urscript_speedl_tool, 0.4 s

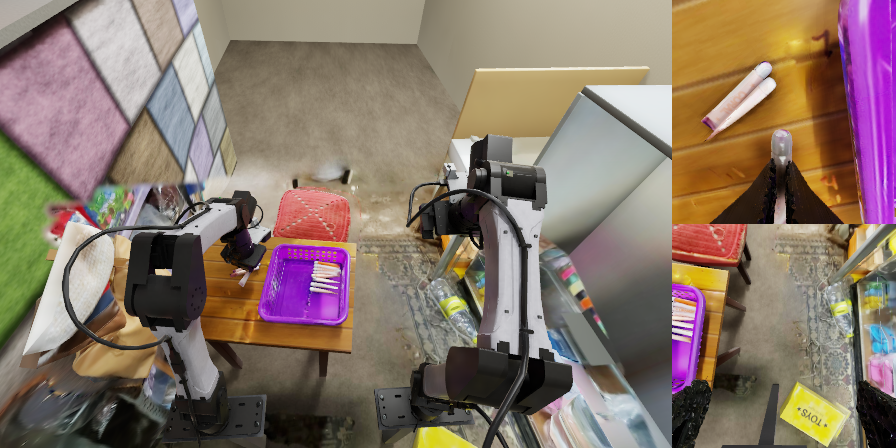R 236 503 413, -2 90 43, 100 1 4, 94. L -234 746 465, -1 100 3, 94 2 -33, 8. Camera 810, 1 76 64, 100 -1 0

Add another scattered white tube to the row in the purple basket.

speedl(in_tool([0.000, 0.000, 0.000, 0.00, 0.00, 0.00]), a=5) # right
rq_move(0) # right
speedl(in_tool([0.005, 0.111, -0.035, 0.00, -0.02, -0.65]), a=5) # left
rq_move(246) # left
